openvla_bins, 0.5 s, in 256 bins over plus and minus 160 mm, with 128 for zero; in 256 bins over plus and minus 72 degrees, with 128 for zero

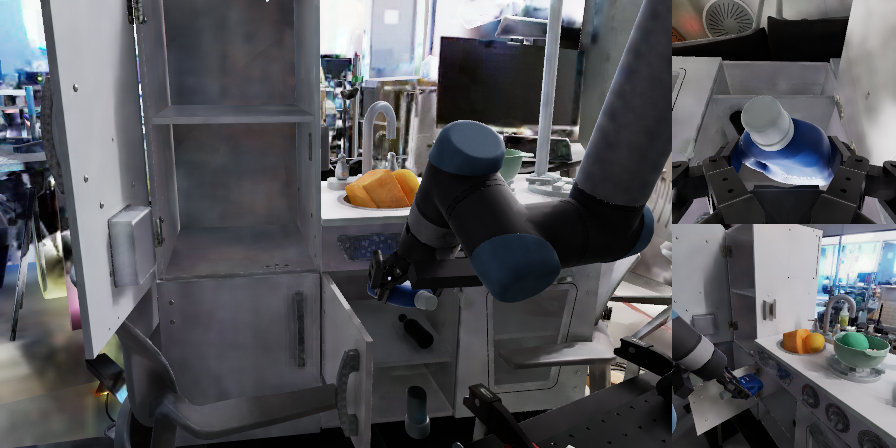R 106 101 838, -14 64 76, -98 3 -20, 67. Camera 494, 0 -96 -26

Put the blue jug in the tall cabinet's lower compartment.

26 93 112 140 147 132 81
